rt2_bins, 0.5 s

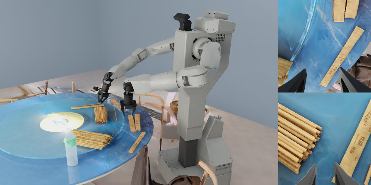R 704 -243 92, 42 20 -89, 40 -92 -2, 26. L 604 243 174, 0 -13 -99, -98 18 -2, 48. Base. Camera 1005 1731 891, -29 -89 -34, -95 31 0

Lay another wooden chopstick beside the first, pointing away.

0 105 160 134 124 139 195 181 115 158 87 147 123 76 119 128 128 128
